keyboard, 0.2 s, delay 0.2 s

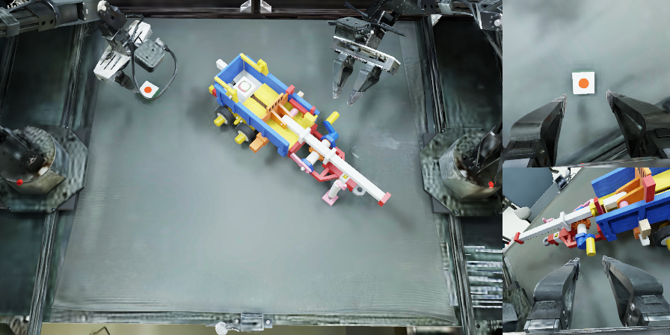R 197 872 490, -44 46 -77, -67 40 62, 29. L -249 927 567, 21 97 -14, -51 -2 -86, 52. Camera 993, 0 93 35, 100 0 0

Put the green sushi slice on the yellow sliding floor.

L> r1
